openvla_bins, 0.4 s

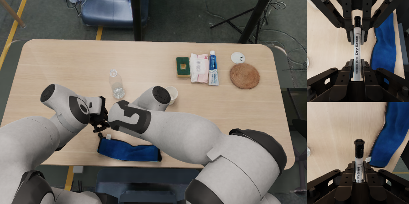R -126 91 1068, -47 35 81, -1 92 -40, 13. L -192 88 1063, 45 36 82, -1 92 -40, 14. Camera 1142, 1 -40 -92

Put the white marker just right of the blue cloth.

128 128 128 128 128 128 0 127 127 126 128 127 126 198
